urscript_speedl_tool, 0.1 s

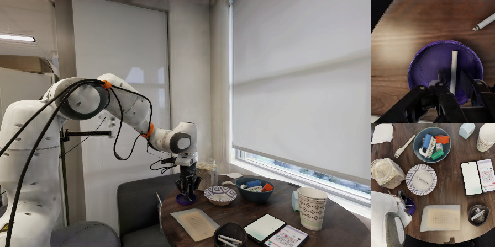R 6 395 814, -1 100 0, 88 1 48, 26. Camera 411, 0 7 100, 100 2 0

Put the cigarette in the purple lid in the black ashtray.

speedl(in_tool([0.002, -0.014, 0.006, 0.00, 0.00, 0.00]), a=5)
rq_move(180)
